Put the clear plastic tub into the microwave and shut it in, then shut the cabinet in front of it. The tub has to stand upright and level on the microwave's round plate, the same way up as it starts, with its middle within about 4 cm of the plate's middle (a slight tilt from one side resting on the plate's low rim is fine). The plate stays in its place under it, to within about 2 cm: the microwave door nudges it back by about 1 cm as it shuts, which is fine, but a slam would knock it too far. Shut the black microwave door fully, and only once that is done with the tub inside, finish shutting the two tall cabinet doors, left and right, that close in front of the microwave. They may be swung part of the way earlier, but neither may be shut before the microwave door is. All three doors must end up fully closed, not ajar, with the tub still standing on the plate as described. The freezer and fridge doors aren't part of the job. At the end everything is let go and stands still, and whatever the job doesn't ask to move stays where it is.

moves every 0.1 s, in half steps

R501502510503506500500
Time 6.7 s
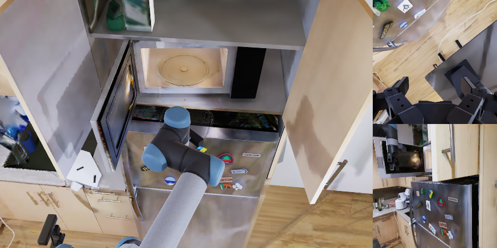C550 R491763414497600499572501431085

R501504518504512501500
R503508548514528503492
R504512572520542506492
R506520610531564509481
R508526641541582513482
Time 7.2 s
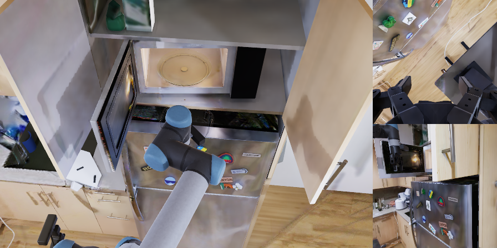C550 R492764423496600508560509420077

R510530665548596514479
R511532678552604516480
R510532674551602514482
R508530664548598514482
R507528640541584513487
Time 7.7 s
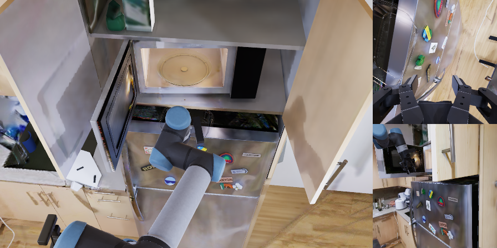C550 R494768449502594535512534407052

R506524619535572513488
R503520588527554510493
R501518564518538507494
R500514540511524506500
R499512521506514503500
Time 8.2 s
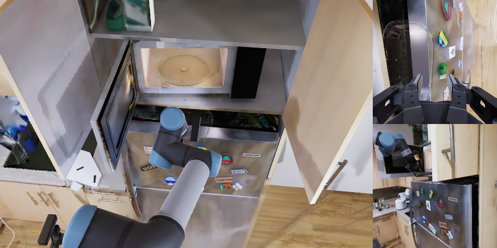C550 R495770462509588546485547413042

R499510510501508501500
R499508504
R497508500
R499506499
R499504499
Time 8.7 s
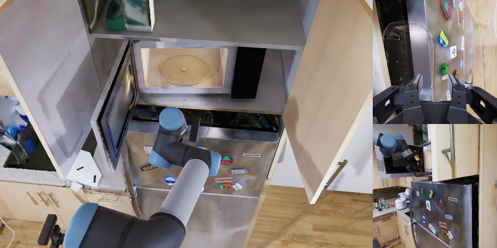C550 R495770463510588547483548414042

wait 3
R499510504
R497518508
R497540523
R496560535
R499572541
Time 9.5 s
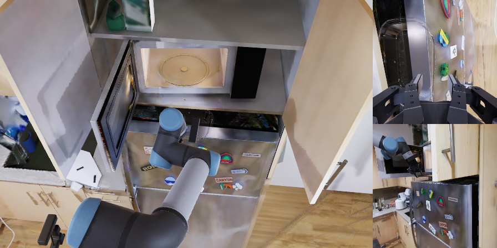C550 R495775465509588546483547413042

R501578544
R503568537
R504554530
R504536518501502501460
R503522511501502501460
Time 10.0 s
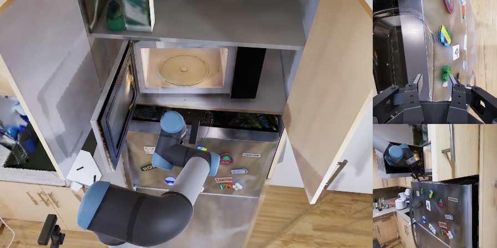C550 R495784470509588546483547414042

R503512506500502500460
R501506504
R501502501500500500473
R501500501501500499487
R500500500501500499491
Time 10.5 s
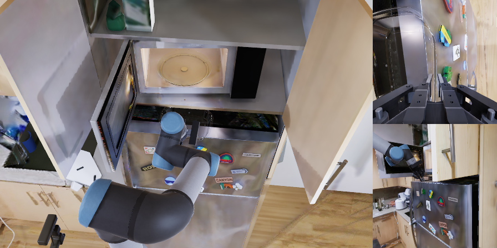C550 R495785471510588546482547414008

R500500500500500500491
R500500500500500500491
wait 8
R499498490
R499498479
R496498453
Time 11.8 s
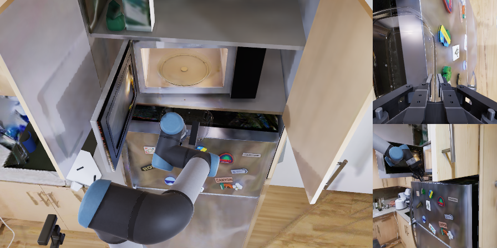C550 R495785470510588546482547414008

R493496431
R493486422
R492474421501498499491
R494442438503496500491
R496416453504492499491
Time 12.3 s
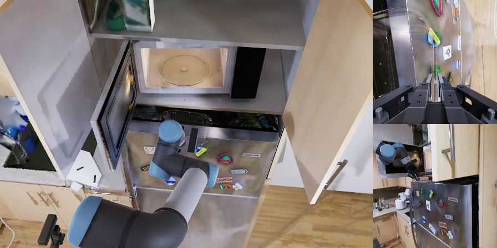C550 R494782460509588547483548414008

R499376479506486500491
R500346497508482500491
R503330517510478499491
R503326531513476499491
R503342537511476497491
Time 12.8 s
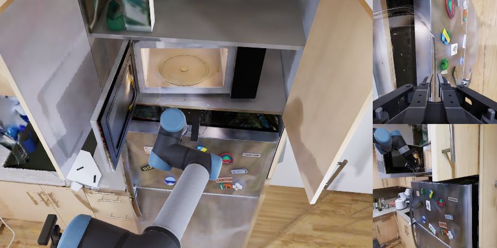C550 R494761460505586550491551414008

R503360537510478499492
R501392530507482499492
R503418523507488499492
R503444514504492499492
R503466508
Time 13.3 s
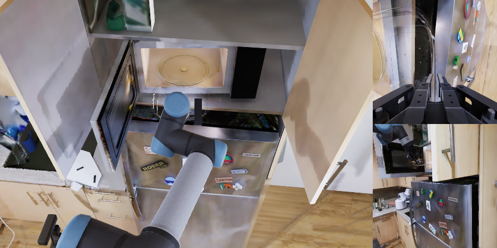C550 R494747464501584554499554416008

R503480506
R503488503
R501492501
R501494501
R501494501
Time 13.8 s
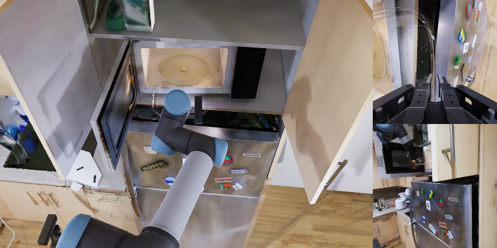C550 R494745464501584554499554416008

R501496501
hold
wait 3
R500500511
R500500523
R503500557
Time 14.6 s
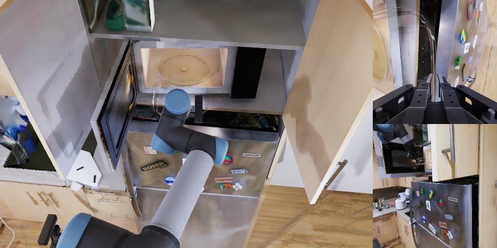C550 R494744466501584554499554416008

R504500586
R504500629
R506502661
R507502685
R507504699
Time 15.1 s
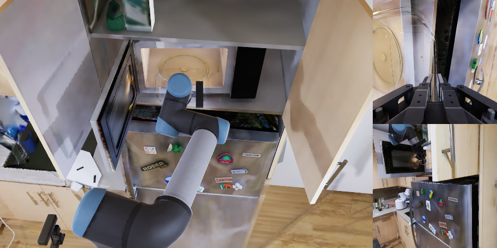C550 R495744485501584554499554416008

R507504705
R508504706
R507506691
R506508675
R503520641
